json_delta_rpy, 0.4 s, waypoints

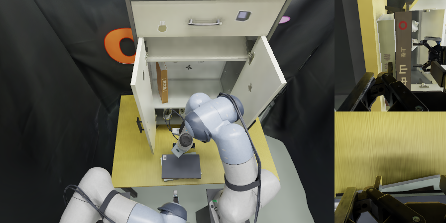R 375 -114 116, 26 -3 -97, -5 -100 2, 88. L 94 -41 60, 100 2 0, 0 0 100, 61. Camera -87 -12 1343, 53 0 -85, -3 -100 -2

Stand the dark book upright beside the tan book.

{"right": {"position": {"x": 2.0, "y": 2.1, "z": -21.2}, "rotation": {"roll": 0.8, "pitch": 0.0, "yaw": 1.0}, "grip": 0.99}, "left": {"position": {"x": -0.1, "y": -0.2, "z": -0.1}, "rotation": {"roll": 0.0, "pitch": 0.0, "yaw": -0.1}}}
